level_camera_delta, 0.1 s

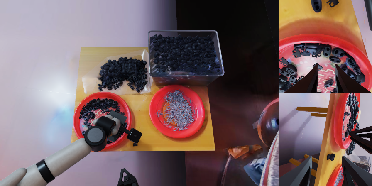R -60 924 23, -32 53 79, -19 -85 49, 45. L -103 925 191, 0 100 -1, -43 -1 -90, 25. Camera 980, -1 93 36, 100 1 0

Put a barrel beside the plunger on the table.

R500500500500500500499 L448498513499521500501
